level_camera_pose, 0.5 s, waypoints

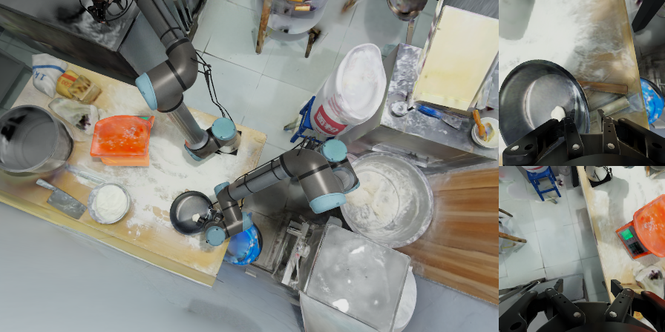R -576 940 810, 0 100 0, -57 0 -82, 88. L -204 1304 -73, -23 97 12, 84 26 -48, 43. Camera 1379, 0 99 17, 100 0 0
R356735452500600500443500418088 L449826232477597512584526452043

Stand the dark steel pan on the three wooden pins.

R356735453500600500443500418088 L451817230477597512584526452043
